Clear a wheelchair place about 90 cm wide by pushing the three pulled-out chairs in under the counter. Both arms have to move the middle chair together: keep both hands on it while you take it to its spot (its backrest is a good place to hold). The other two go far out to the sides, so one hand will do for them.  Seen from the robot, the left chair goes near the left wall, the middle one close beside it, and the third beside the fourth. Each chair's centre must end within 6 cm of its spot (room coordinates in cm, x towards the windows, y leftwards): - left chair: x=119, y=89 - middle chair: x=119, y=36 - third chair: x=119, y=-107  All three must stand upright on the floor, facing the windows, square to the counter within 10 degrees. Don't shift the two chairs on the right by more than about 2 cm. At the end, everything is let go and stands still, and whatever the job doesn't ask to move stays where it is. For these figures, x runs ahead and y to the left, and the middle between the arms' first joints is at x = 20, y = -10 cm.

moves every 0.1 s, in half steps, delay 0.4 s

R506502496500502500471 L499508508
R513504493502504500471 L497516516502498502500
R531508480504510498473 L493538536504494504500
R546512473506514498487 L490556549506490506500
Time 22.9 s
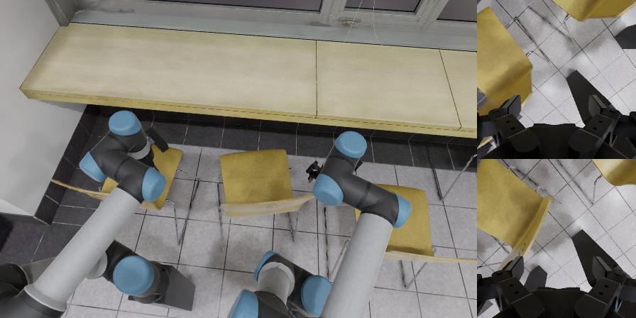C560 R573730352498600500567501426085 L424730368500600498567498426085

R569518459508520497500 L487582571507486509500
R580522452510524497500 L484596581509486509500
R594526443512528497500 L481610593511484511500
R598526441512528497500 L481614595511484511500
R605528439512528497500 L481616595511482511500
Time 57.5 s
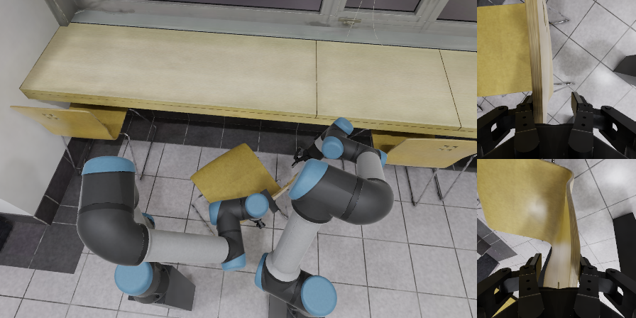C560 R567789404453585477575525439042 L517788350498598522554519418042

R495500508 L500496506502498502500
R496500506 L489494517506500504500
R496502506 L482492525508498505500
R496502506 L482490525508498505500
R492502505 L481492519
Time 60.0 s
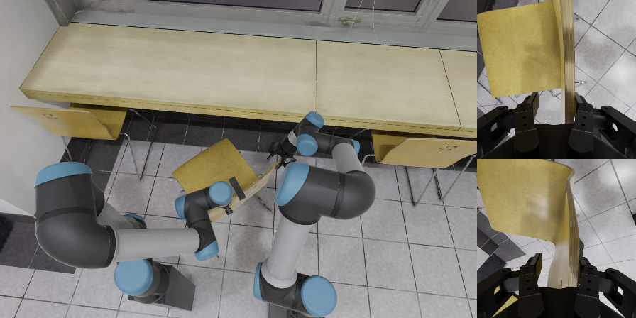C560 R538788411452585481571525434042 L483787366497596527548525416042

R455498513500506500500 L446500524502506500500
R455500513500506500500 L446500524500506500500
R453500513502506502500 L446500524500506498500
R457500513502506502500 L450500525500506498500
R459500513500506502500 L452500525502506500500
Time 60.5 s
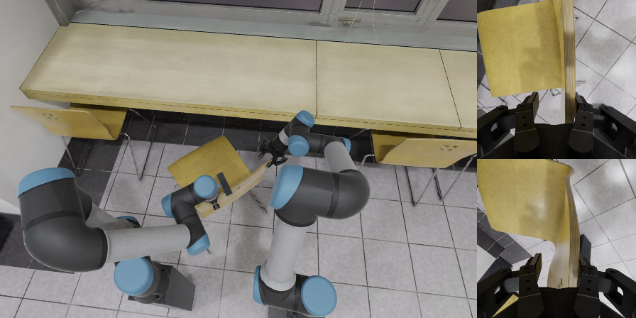C560 R529787413451585483567525430042 L471787371498596527543525413042

R467502510 L463498519
R475502510500504500500 L471498514500504500500
R481502509 L479498511
R481500509 L479500511
R486502505 L485500507
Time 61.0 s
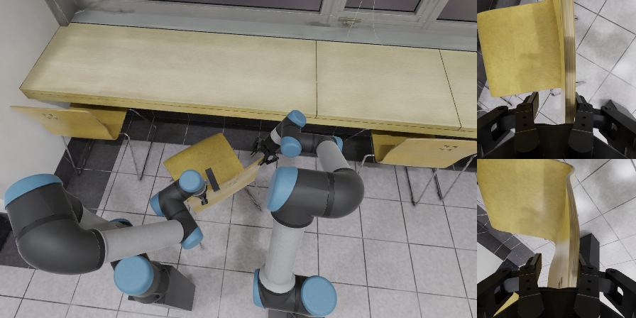C560 R519787415450585485564525427042 L460788377499596527539525411042

R492502505 L492500503
R496502504
R496502504
R496502504
R496502504
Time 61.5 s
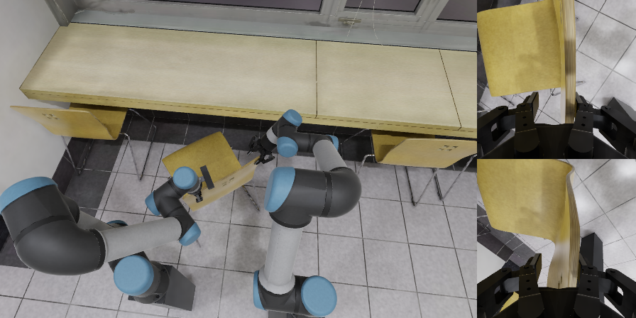C560 R517787416450585486563525426042 L457787378500596527538525411042

R498502504
R498500502
hold
R494500504500502500500 L494500504500502500500
R490500505 L487500507
R483500507500504500500 L481500511500504500500
R483502507 L479502511
R475502510500506500500 L471502518500506500500
R471502512500506500500 L464502522500506500500
R463500513500508500500 L456502527500508500500
R463500515500508500500 L456500529500508500500
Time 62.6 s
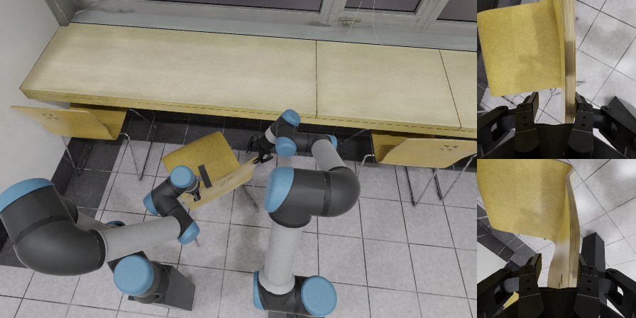C560 R515787417449585487561525425042 L454787380501596527537525410042

R463500517502508500500 L454500533500508500500
R463500517502508500500 L455500535500508500500
R463500517502506500500 L455500535500508500500
R461500519500506500500 L457500535502508500500
R460500521500506500500 L457498537502506500500
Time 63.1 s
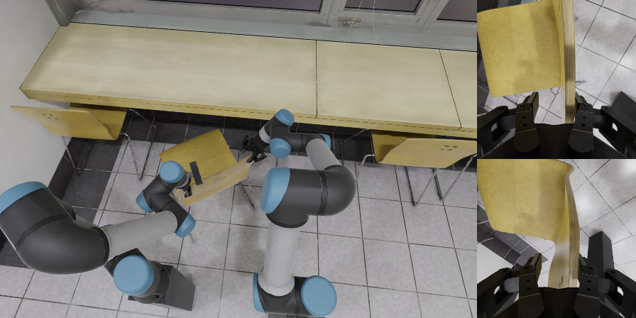C560 R507787420449585490556525421042 L443788386502596526531524408042

R460500521500508500500 L459498537502506500500
R460500521500508502500 L457498539500506500500
R460500521500506502500 L459500539500508500500
R460498521500506500500 L459498539500506500500
R462498521502506500500 L461498539500506500500
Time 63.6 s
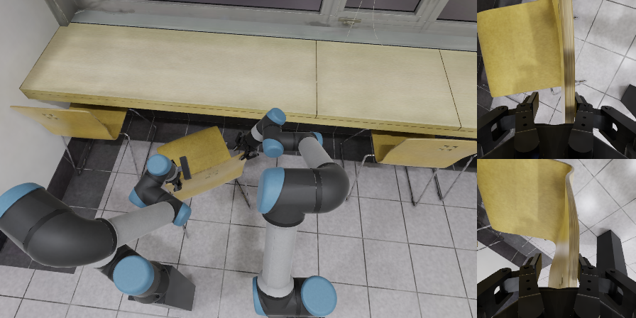C560 R499787423449585493553525419042 L433788393503596527526525407042

R462498521502508500500 L461498541502506498500
R462500523500506500500 L461500541502508498500
R462500523500506500500 L461500541502508500500
R462500523500506500500 L461498541500508500500
R462498523502508500500 L461498543500506500500
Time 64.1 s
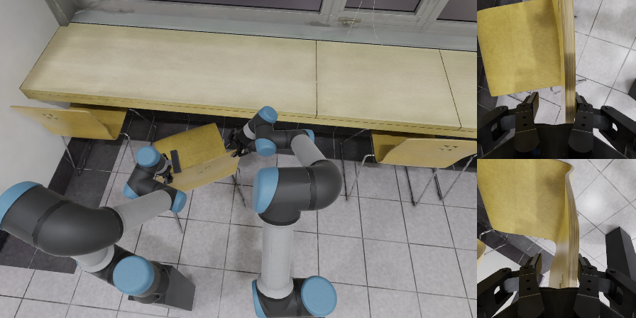C560 R491787427448585496548525416042 L423788400505596526521524405042

R462498523500508500500 L461498543500506500500
R464500524500508500500 L461500543500506500500
R464500524500506500500 L463500543500508500500
R464500526502506500500 L463500545500508498500
R464500526502506500500 L465500546500508500500
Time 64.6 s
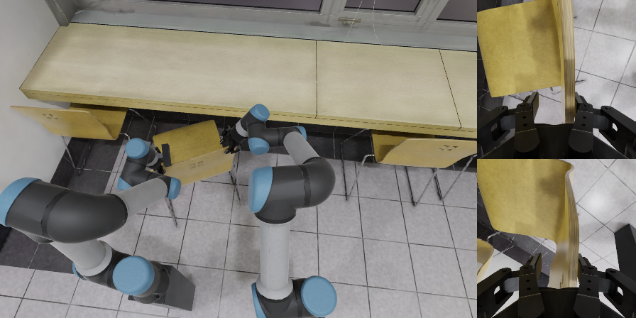C560 R482787432448585499543525413042 L414788409506596526516525404042

R464500526500508500500 L463500545500508500500
R464500526500508500500 L465500544502508500500
R466500526500508500500 L465500546502508498500
R466500528502508500500 L467500546500506498500
R466500528500506500500 L465500548500506500500
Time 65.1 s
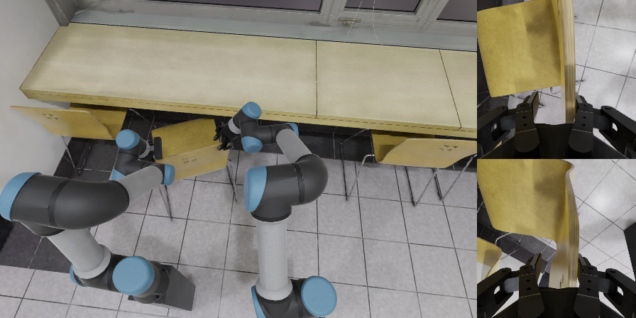C560 R474787437448585501538525411042 L405789418508596525510524403042

R466500528500506500500 L467500548500508500500
R468500528500506500500 L467500548500508500500
R468500528502508500500 L469500548500508500500
R468500528502508500500 L469500548500508500500
R468500528500508500500 L468500550500508498500
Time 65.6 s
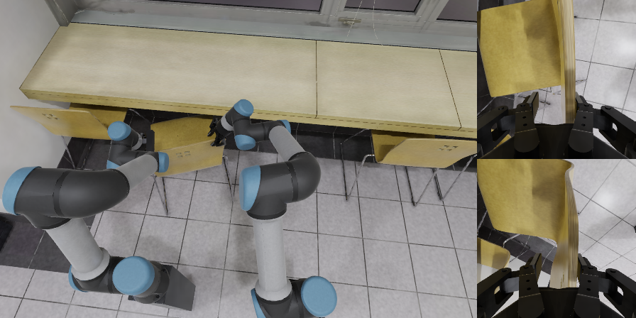C560 R467786443448585504533525409042 L396789428509596525505525403042

R468500528500508500500 L468500550500508498500
R468500530500508500500 L468502550502508500500
R468500530500508500500 L470502550502508500500
R468500530500508500500 L470502550500508500500
R470500528500508500500 L472500550500508498500
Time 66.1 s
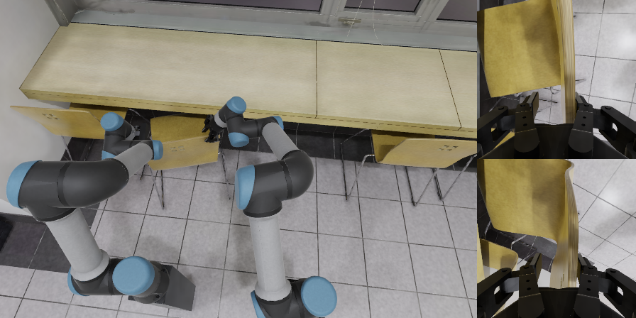C560 R460786448448585507527525407042 L388789438511596524499524403042

R470500530500506500500 L472500550500508500500
R472502530500506500500 L472500552500508500500
R470502530502508498500 L472502552500508500500
R472502530502508498500 L472502552500508498500
R472500532500508500500 L474502552502506498500
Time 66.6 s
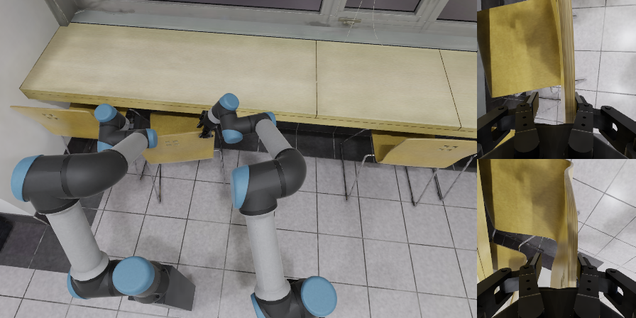C560 R452786455448585510521524405042 L380789449513596524492525403042

R472500532500508500500 L476502552500508500500
R472502532500508500500 L476502552500508500500
R472502532500508500500 L476502554500508500500
R474502532500508500500 L476502554500508498500
R474502530500508500500 L478502555500508500500
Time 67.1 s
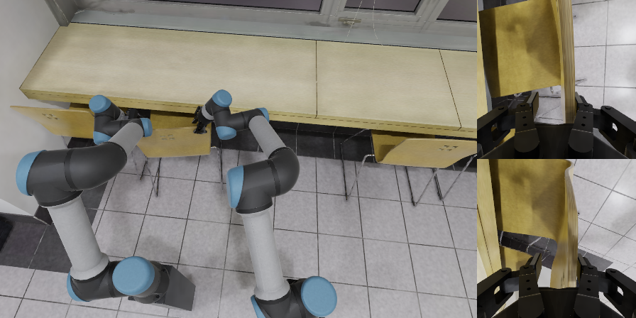C560 R446786461449585514516525404042 L374790459514596523487525404042

R474502532500508500500 L478502553500508500500
R476502532500508500500 L478502555502508500500
R476502532500508500500 L478502555502508498500
R478502530500506500500 L480502553500508498500
R478504530500506500500 L482502551500506498500
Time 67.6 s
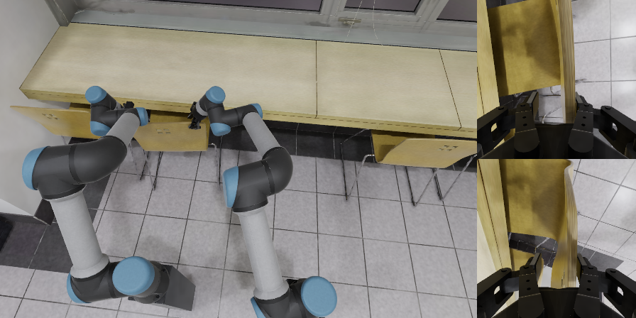C560 R440785468450585517510525404042 L368790470515596522481524405042

R482504525 L489502541500506500500
R487504519500506498500 L492502533
R491504515 L496502524500504500500
R493504514 L496502524
R495504510 L499502516
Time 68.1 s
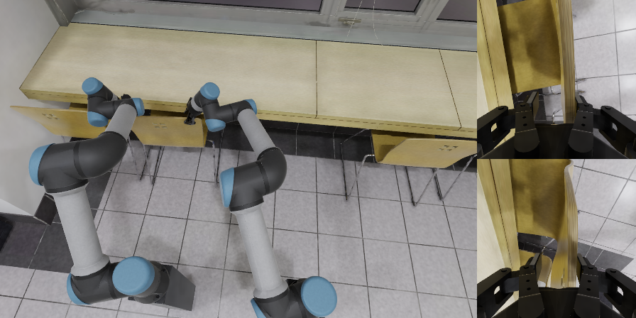C560 R435785475451585519505525403042 L363790481517596521476525406042

R498504504 L501502510
R500504502 L504502504
R500504500 L504502504
R500504500 L504502502
R500504500 L504502502
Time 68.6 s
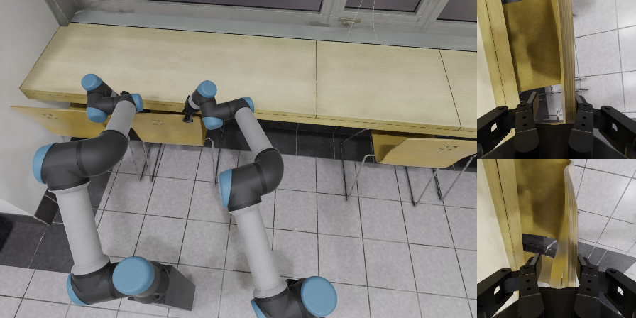C560 R433785477452585520503525403042 L361790485517596521475525406042

L504502502
L504502502
R499500490 L503500492
R498500478 L501500480
R498482472 L500484474
R498464476 L500468476
R497436480 L499442480
R497424482 L499428480
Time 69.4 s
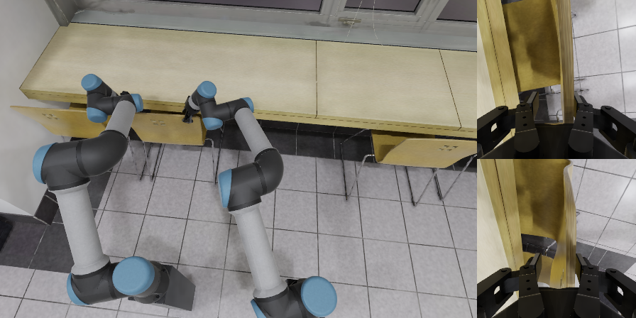C560 R433786475452585520503524403042 L361791483517596521475525406042

R496398468 L496404468
R495384454 L495388456
R491386425 L491392425
R489400407 L491404407
R489418403 L489424401
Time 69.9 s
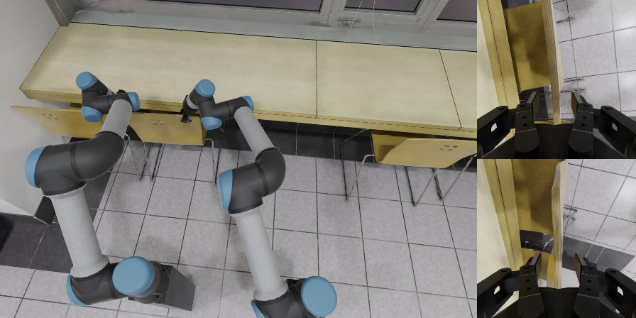C560 R432774470452585520503524403042 L361779478517596521475525406042

R490426411 L490434413
R494448439 L494456439
R497462458 L497470458
R499480482 L499486482
R501486490 L501494490
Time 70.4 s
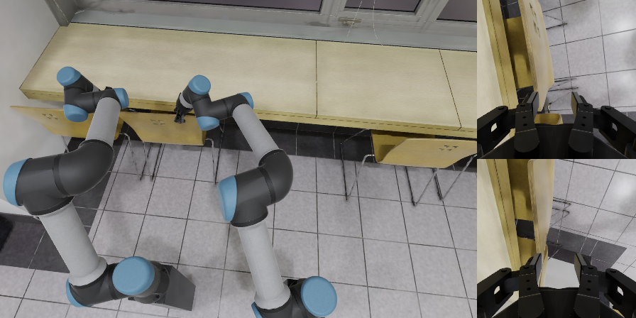C560 R430754451452586520503524403042 L359758460517596521475525407042

R500492498
R500492498
R500494500
hold
hold
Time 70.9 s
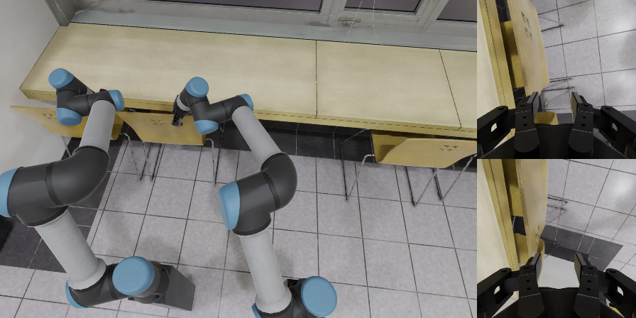C560 R430750446452585520503524403042 L358755455517596521475525407042

hold
hold
hold
hold
hold
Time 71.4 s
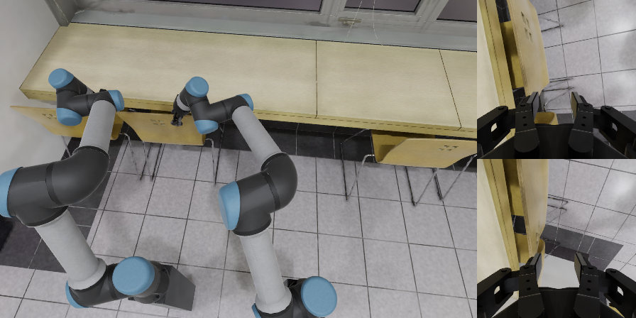C560 R430750446452585520503525403042 L358755454517596521475525407042

hold
hold
hold
hold
hold
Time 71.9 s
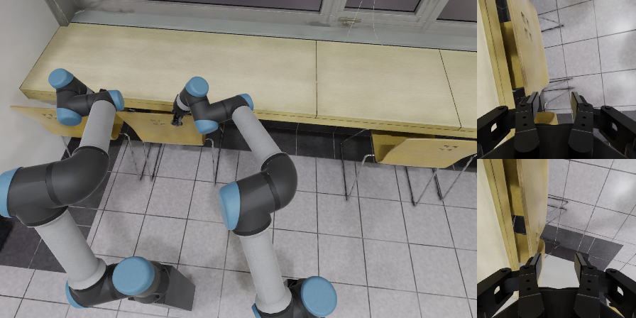C560 R430750446452585520503525403042 L358755454517596521475525407042

hold
hold
hold
hold
hold
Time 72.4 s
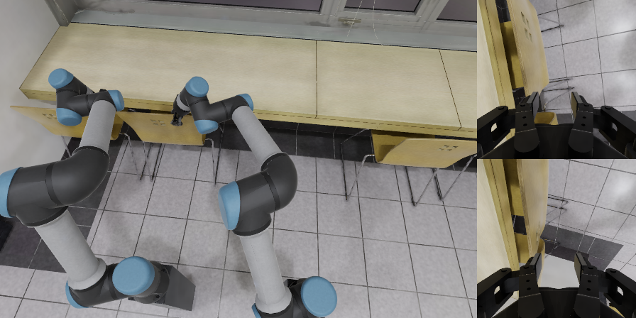C560 R430750446452585520503525403042 L358755454517596521475525407042

done
